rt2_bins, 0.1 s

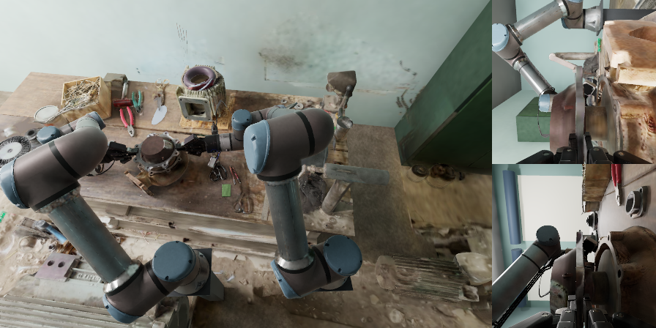R 459 303 138, -9 100 0, 0 0 -100, 10. L 447 479 136, 5 -100 1, 0 -1 -100, 10. Camera -160 26 1009, 52 0 -85, -3 -100 -2

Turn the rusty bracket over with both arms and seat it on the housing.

0 128 128 128 127 128 127 255 129 128 128 129 128 127 255
